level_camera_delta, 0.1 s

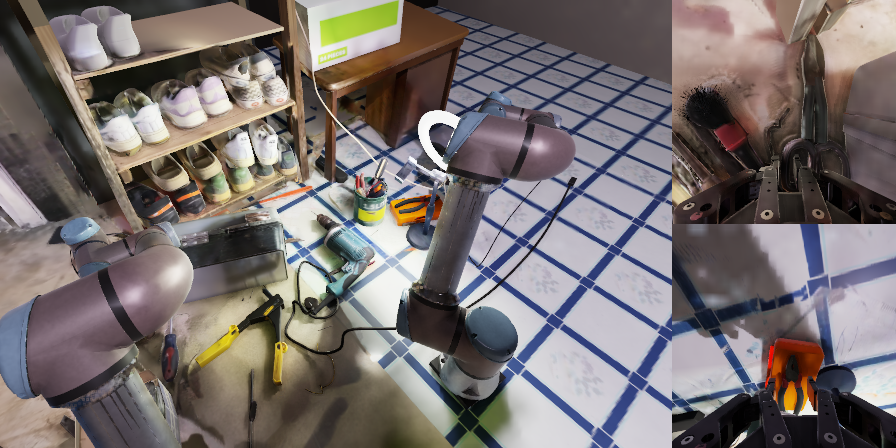R 395 828 1017, -42 89 -18, 40 0 -92, 42. L -592 940 591, 7 100 2, 96 -7 26, 21. Camera 961, 0 72 69, 100 0 0

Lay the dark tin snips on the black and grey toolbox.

R500500500 L500498498500500500479
